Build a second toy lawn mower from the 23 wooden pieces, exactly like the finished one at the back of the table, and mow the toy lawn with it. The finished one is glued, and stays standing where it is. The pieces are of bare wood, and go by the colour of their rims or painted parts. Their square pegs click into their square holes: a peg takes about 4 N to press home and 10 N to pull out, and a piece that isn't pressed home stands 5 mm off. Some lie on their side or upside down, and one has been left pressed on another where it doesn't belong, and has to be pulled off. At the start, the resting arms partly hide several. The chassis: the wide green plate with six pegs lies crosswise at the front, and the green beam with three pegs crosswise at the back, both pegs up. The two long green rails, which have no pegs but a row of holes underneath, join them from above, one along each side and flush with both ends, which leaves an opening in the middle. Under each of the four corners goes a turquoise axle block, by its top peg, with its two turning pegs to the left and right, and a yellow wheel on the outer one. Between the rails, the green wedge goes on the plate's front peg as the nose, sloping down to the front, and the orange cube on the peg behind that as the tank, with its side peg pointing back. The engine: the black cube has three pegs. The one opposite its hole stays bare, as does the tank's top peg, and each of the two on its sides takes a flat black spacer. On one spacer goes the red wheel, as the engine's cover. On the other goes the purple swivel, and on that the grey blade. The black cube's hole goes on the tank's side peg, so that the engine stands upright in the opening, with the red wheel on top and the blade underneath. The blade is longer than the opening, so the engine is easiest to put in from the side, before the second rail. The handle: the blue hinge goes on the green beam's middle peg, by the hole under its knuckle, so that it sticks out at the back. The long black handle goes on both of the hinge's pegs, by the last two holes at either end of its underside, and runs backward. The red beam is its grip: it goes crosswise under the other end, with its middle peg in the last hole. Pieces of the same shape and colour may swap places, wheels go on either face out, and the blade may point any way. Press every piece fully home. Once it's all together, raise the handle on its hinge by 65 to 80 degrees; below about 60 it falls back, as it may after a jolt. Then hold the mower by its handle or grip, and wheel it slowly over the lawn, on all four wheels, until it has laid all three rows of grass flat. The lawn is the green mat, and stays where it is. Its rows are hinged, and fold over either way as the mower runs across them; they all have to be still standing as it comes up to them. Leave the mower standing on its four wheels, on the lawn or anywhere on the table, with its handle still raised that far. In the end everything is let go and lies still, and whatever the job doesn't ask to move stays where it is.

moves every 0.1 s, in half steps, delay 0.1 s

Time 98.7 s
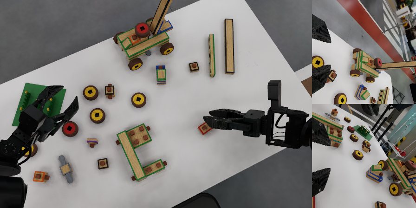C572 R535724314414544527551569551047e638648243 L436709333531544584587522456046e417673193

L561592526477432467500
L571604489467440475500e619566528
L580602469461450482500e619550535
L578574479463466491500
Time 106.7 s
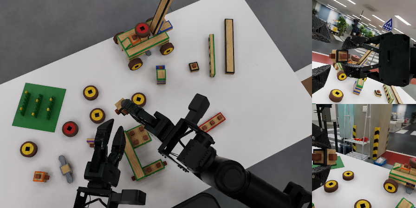C572 R474702316430543557538590480031e591691234 L469699301517514597539590480046e404661181

L501502496
L499502498
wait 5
L485520494489492485500
L472540489480482472500
L460550486475474462500
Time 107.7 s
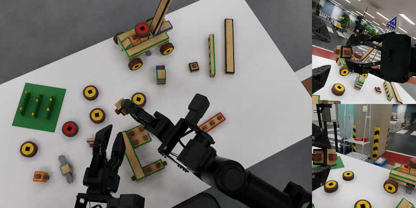C572 R474702316430542557538590480031e591691234 L467704299513520597549584476046e404661178

L460554486470470457500
L454558486467466452500
L452560486466464448500
L448562485464462447500
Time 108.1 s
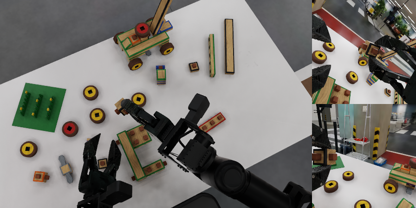C572 R474702316430542557538590480031e591691234 L458717295502542591580554474046e406664174

L446562486464462447500
L449556489467466450500
L449554491468466455500
L454550492473470462500e512516495
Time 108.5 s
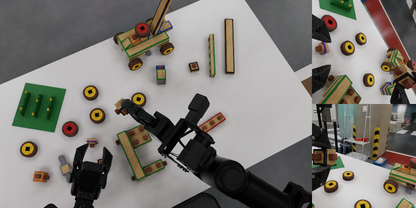C572 R474702316430542557538590480031e591691234 L449730291500564577598515487046e407666172

L458544493477476467500e511516497
L479528495488486481500
L487508501497494495500
L503500503
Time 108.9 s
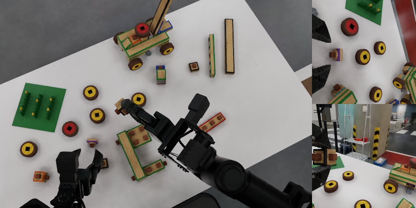C572 R474702316430542557538590480031e591691234 L444736290502571570600501497046e408667171

hold
hold
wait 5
L502512515
L503526528
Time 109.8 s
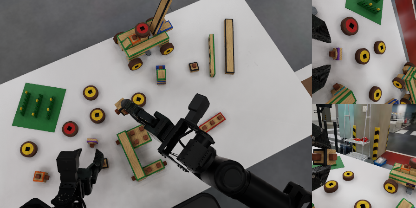C572 R474702316430542557538590480031e591691234 L444736291501571570600501497046e410669173

L506536534
L503540536
L503530530
L501520519
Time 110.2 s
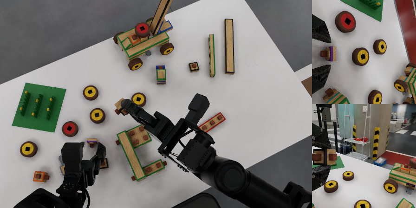C572 R474702316430542557538590480031e591691234 L445743298502571570600500497046e413672178

L499510510
L501506504
L501502502500502498460
L504502501500502498460
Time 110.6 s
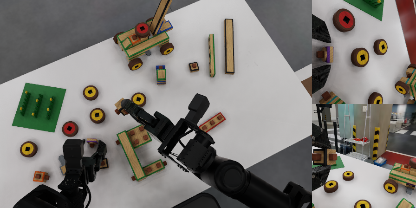C572 R474702316430542557538590480031e591691234 L445744299502571570600500497038e414673180

L500500500500500500462
L498500500500500502470
L500500500500500500470
L502500499500500500470
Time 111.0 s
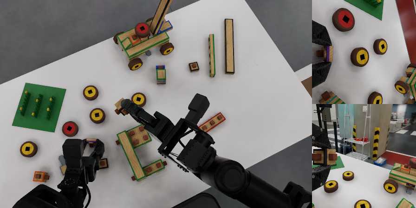C572 R474702316430542557538590480031e591691234 L444744299502571570600500497030e413673179

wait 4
L497470503507504504490
L496440509517508506490
L482408529537520518490
L475396541551532526490
